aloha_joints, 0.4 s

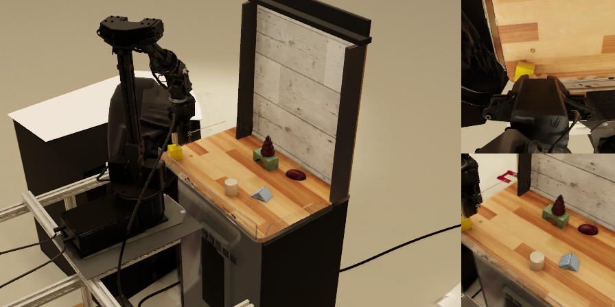R joints 39 0 39 2 50 41, 194 161 71, 1 1 -100, -8 -100 -1, 24. Camera -432 -883 775, 51 68 -53, 80 -60 0
[0.675, 0.002, 0.675, 0.042, 0.880, 0.722, 0.46]

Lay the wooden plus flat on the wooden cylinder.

[0.426, -0.104, 0.793, 0.040, 0.886, 0.314, 0.00]
